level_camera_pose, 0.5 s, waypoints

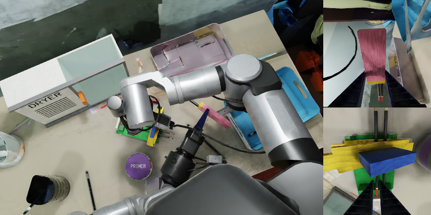R -85 919 182, -1 100 1, -27 0 -96, 14. L 142 825 192, 53 0 85, 0 100 0, 40. Camera 982, 0 97 25, 100 0 0
R479730295499600501473500404014 L535706298553500585500600500040

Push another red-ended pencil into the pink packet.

R479734295499600500473500404014 L535706298552500585500600500000
